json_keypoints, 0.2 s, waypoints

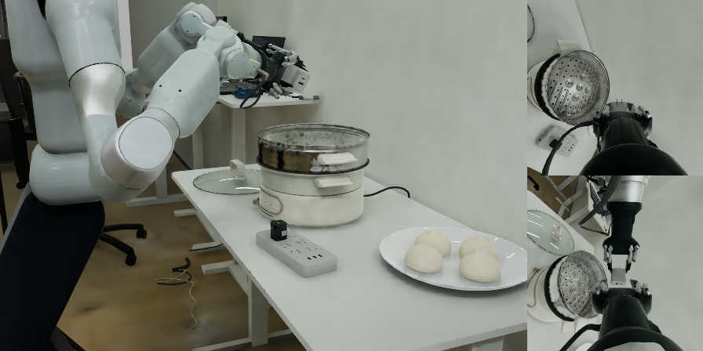R 514 -37 366, 81 53 -25, 40 -20 89, 70. L 537 -3 363, 80 -40 -45, 40 -20 89, 47. Camera -47 -1260 501, 35 90 -27, 93 -36 0
{"right": {"points": [416.7, -101.0, 395.9, 495.5, -28.1, 325.9, 531.8, -45.7, 406.5]}, "left": {"points": [441.0, 45.3, 417.3, 550.5, -9.3, 393.3, 523.3, 4.0, 333.2]}}

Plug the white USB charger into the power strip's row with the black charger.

{"right": {"points": [423.0, -96.5, 392.7, 501.7, -23.5, 322.9, 537.8, -40.9, 402.6]}, "left": {"points": [441.0, 45.3, 417.3, 541.3, -4.9, 373.1, 532.2, -0.4, 353.0]}}
